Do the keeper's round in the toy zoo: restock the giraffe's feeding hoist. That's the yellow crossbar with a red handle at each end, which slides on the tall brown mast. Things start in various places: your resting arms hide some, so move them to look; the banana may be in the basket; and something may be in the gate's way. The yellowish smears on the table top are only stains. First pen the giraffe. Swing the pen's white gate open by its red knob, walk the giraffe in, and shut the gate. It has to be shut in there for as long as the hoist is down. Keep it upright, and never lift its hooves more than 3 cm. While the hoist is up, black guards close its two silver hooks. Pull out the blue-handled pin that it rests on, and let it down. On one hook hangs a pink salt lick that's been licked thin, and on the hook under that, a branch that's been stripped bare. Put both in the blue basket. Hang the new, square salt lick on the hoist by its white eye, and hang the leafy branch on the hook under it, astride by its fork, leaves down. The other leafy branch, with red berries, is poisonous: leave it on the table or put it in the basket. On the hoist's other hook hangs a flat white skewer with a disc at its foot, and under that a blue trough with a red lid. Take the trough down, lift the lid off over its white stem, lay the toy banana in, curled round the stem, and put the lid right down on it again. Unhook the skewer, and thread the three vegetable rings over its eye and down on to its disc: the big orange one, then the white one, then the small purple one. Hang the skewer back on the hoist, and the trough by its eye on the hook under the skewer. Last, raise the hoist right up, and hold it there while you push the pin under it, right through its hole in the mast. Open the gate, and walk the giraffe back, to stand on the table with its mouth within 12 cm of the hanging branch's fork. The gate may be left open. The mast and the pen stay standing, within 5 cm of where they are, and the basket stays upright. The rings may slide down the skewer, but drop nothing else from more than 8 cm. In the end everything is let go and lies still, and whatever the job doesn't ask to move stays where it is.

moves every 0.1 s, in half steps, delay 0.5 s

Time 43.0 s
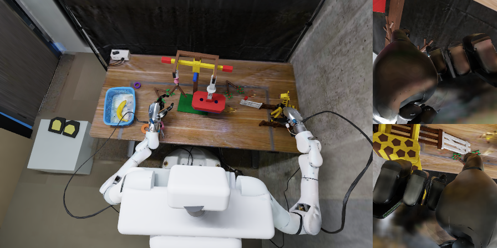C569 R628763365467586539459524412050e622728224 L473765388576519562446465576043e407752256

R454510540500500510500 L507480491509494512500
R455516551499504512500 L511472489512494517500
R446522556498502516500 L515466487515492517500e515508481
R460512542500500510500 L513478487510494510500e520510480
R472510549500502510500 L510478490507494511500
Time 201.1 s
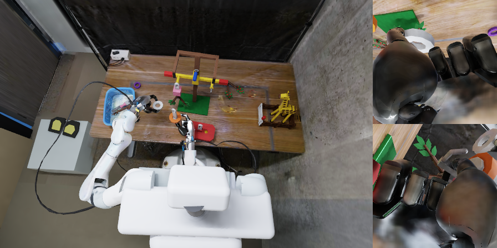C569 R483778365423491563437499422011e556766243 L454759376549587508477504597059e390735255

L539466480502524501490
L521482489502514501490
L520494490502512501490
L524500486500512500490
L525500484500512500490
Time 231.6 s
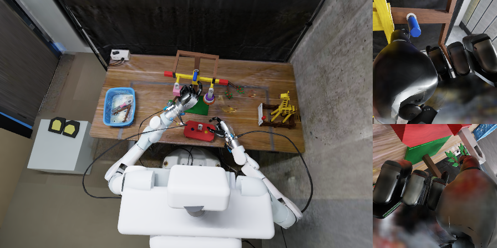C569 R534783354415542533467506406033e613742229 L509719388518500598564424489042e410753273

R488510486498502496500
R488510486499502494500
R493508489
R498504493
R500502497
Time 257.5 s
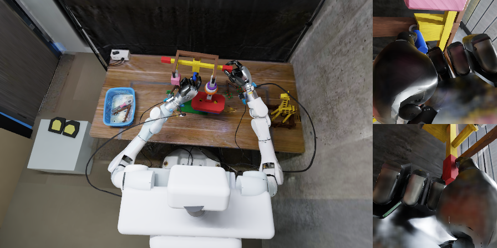C569 R549703401405474518482500402030e605752272 L509719400521499598562423486027e413753284

R526496493 L495500473
R555496488 L489500446
R574502487500502497500 L473504433495502493500
R572510485 L459508435490502487500
R549508490 L468508457493500489500
R544524486496504492506 L463510469491502485500
R548536477494506485506 L450510473486504479500
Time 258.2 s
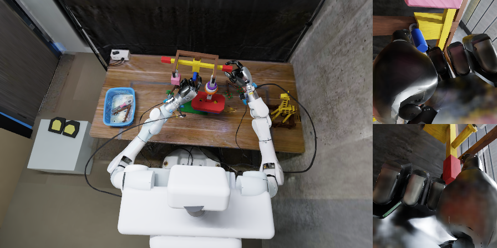C569 R551703400405474517483500402042e606751271 L509719397521499598562423486037e411752282

R550538475494506485500 L447510477486502482500
R544544473494506485500 L451508482486502482500
R542550472494506482500 L449506488486504479500
R546556470492508478500 L442506490488502480500
R530536481495506486500 L462506493493500489500
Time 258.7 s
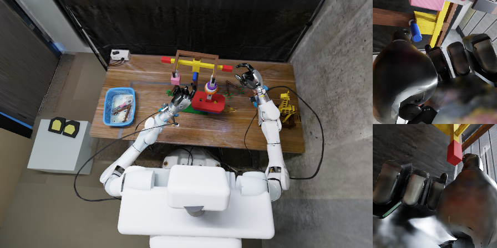C569 R565706397404478519481499402046e611749266 L500721386523504597553415491037e405750269

R529538479494504488500 L461506498491500488500
R535546474492506484500 L450504499486502482500
R547556473492508478500 L439506500488502480500
R530538481494506485500 L462506500493502489500
R529538482493506487500 L459506504490502490500
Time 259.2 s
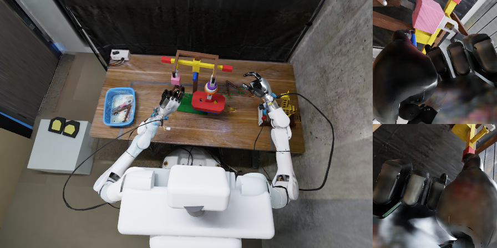C569 R576717391404493526475497403047e616744255 L488722383527511596537407500037e400747260

R536548477494506482500 L448502505488504483500
R544558473492508478500 L434504507488502480500
R529538482494506488500 L458506505491500488500
R528538484494506488500 L458506505490500490500
R535548482494506482500 L447502507488504483500
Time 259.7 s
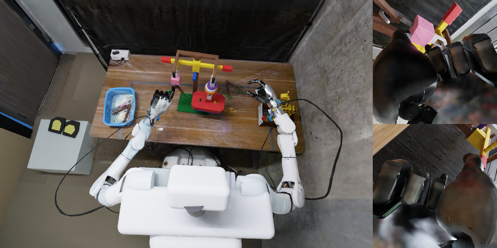C569 R584727386405507530469495405047e619741247 L477723383531516594524403509037e398744256

R544558476490508480500 L433502511486502482500
R530538485493506487500 L455504508493500489500
R530538485493506487500 L455502505493502489500
R536546483494506482500 L444502507488504483500
R543556480492508478500 L430502511485502480500
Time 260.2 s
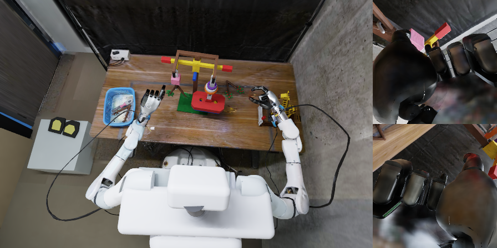C569 R591738381409522534464495407047e620738241 L466724384536520591509402518037e396741252

R528538487495504486500 L455502505491500488500e503502490
R528536487494504488500 L456502504493500489500e506504489
R537548486494506482500 L442502506488502483500
R546558483490508480500 L427502509485502480500
R530536488494506488500 L454502504491502488500
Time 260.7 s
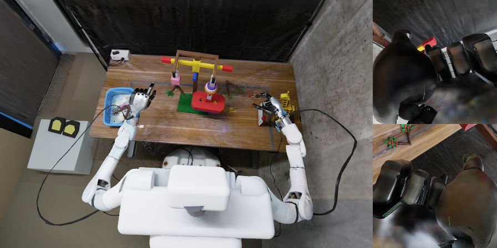C569 R600750377415538538457495410047e621735235 L452724386542524587495404529037e393738250

R530534491494506488500 L455504503491502488500
R539546490494506482500 L443504501488502483500e502500491
R544552486492508481500 L434504504487500485500e501498493
R530536491494506488500 L453502501491500488500
R523528493496504489500 L477500500
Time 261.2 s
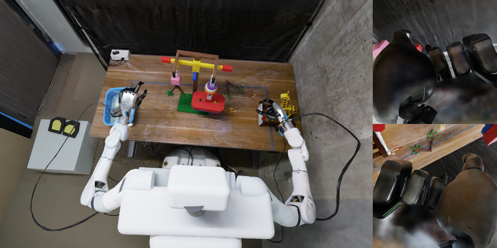C569 R609762374424551539452496412047e622732232 L439725388548526584482409538037e393737248

R525526494496502489500 L494502501
R523526493496502492500
R518522496498502493500
R512518497498502493500
R510514497497502495500
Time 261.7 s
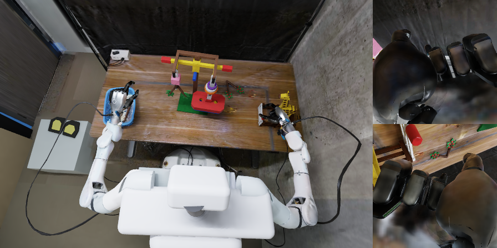C569 R617772372433562540447498415047e622731230 L428725388552527581472415546037e392736247

R510510497
R507508498498500496500
R510510497499502494500
R510512497
R504508498
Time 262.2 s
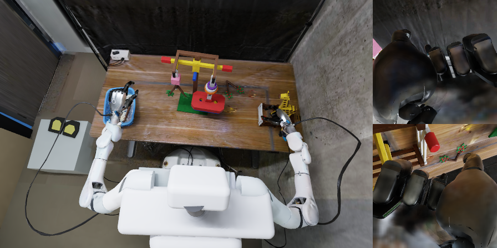C569 R622777371438568540445499416047e623730230 L428725388552527581472416546037e392736247

hold
hold
R499496502
hold
hold
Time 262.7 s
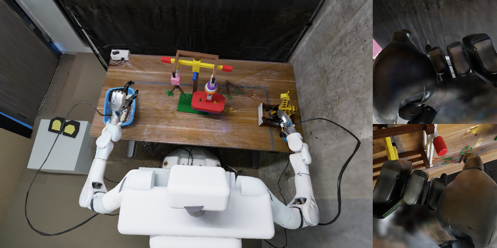C569 R624780370441570540444500417047e623730230 L428725388552527581472416546037e392736247

R503518500500498497500
R506540499500496497500
R506548499
R504540501499498502500
R502526501
R503522502
R500510503501500498460
R500504503500500500460
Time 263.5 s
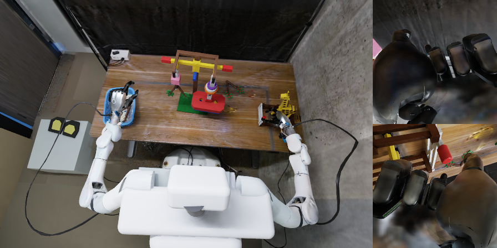C569 R624785369441571539445500416047e623731232 L428725388552527581472416546037e392736247

R499500502500500500476
R499500502500500500486
R500500500500500500486
R500500500500500500486
R471500508
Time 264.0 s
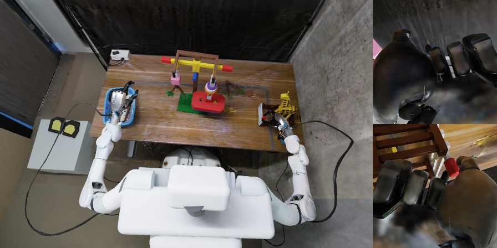C569 R625791369441571538446500416021e622733234 L428725388552527581472416546037e392736247

R441500517
R445498512
R447498519
R441500530
R449500526
R453498534
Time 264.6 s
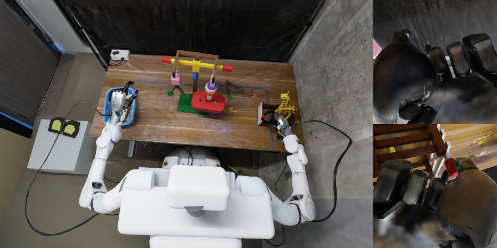C569 R622791371441571539445500416018e622733234 L428725388552527581472416546037e392736247

R450500547
R459498539
R467498545
R467498558
R473498547
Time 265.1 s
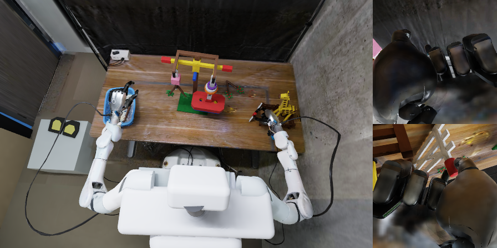C569 R610791376441571538446500416018e621735236 L428725388552527581472416546037e392736247

R482498549
R487498553
R488498554
R494498533
R496498528
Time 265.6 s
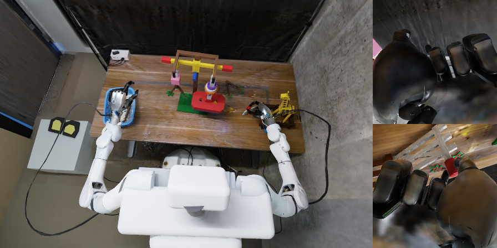C569 R602791388441571538446500416018e620739245 L428725388552527581472416546037e392736247

R499498527
R501498528
R502498524
R501498518
R502498517
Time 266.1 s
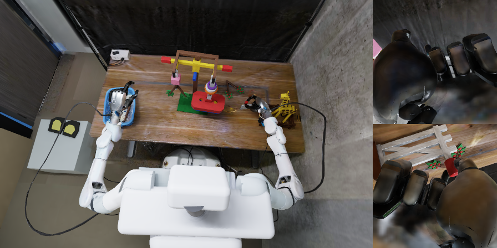C569 R599791398441571538446500416018e619741255 L428725388552527581472416546037e392736247

R502498517
R501498518
R500498516
R499498507
hold
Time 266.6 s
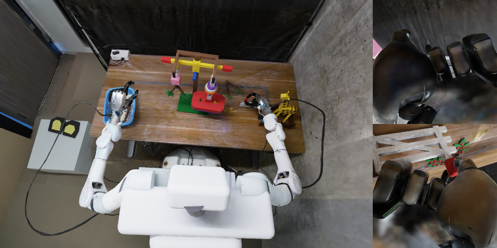C569 R600791403441571538446500416018e618742260 L428725388552527581472416546037e392736247

hold
hold
R497500500502500501531
R497500500502500501531
R497500500500500500522
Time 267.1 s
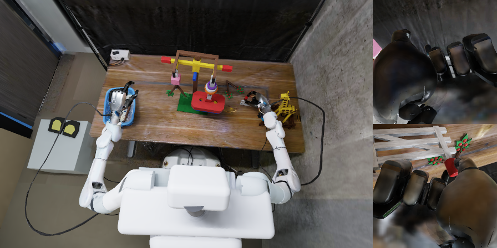C569 R600791406441571538446500416018e618742263 L428725388552527581472416546037e392736247

hold
hold
hold
hold
R502456491500498500521
R502412481500498497521
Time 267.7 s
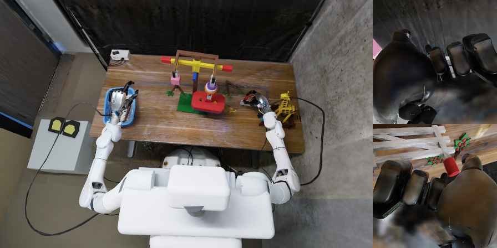C569 R600791406441571539446501416042e618742262 L428725388552527581472416546037e392736247

R506390457503498492511
R504402430503496490500
R506424411501496488500
R509428408500496487500
R516428408500496487500
